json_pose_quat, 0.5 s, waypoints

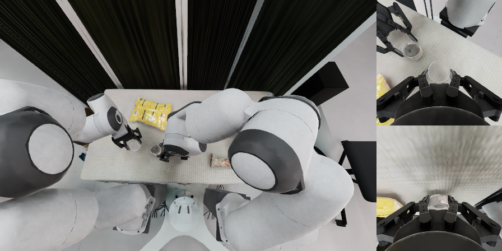R 255 169 24, 1 67 -74, -100 2 1, 51. L 267 313 52, -35 -25 -90, -59 81 1, 57. Camera 96 4 849, 37 2 -93, 9 -100 1
{"right": {"position": [0.255, 0.169, 0.024], "rotation": [0.256, -0.650, 0.668, 0.256], "gripper": 0.051}, "left": {"position": [0.267, 0.313, 0.052], "rotation": [0.209, 0.304, -0.927, 0.065], "gripper": 0.057}}

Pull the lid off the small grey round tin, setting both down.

{"right": {"position": [0.268, 0.190, 0.018], "rotation": [0.273, -0.642, 0.665, 0.266], "gripper": 0.011}, "left": {"position": [0.268, 0.322, 0.026], "rotation": [0.208, 0.295, -0.930, 0.064], "gripper": 0.017}}
